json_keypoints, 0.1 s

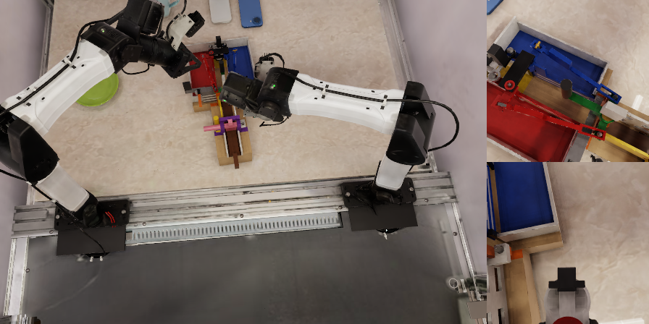R 239 -91 146, 50 -5 -86, -10 -99 0, 25. L 337 79 199, 25 -60 -76, -82 -55 17, 28. Camera -143 -11 912, 28 -2 -96, -8 -100 0
{"right": {"points": [178.9, -85.0, 249.3, 241.8, -68.7, 145.9, 237.1, -113.9, 145.9]}, "left": {"points": [307.0, 151.4, 290.0, 317.9, 66.2, 202.9, 356.7, 92.6, 194.9]}}

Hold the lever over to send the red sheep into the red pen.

{"right": {"points": [138.5, -63.5, 261.7, 197.6, -49.8, 156.8, 195.6, -83.1, 156.6]}, "left": {"points": [307.1, 151.4, 289.7, 317.9, 66.2, 202.6, 356.8, 92.6, 194.6]}}
